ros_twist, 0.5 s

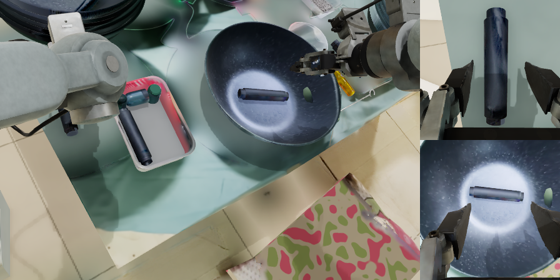R 561 -229 190, 50 4 -87, 9 -100 0, 59. L 568 209 32, 41 10 -90, 23 -97 0, 52. Camera 152 197 701, 42 -33 -84, -15 -94 30

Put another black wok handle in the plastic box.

right_twist: {linear: {x: 0.000, y: 0.000, z: 0.000}, angular: {x: 0.00, y: 0.00, z: 0.00}}
right_gripper: {position: 0.060}
left_twist: {linear: {x: -0.002, y: 0.000, z: -0.017}, angular: {x: 0.01, y: 0.00, z: 0.00}}
left_gripper: {position: 0.014}
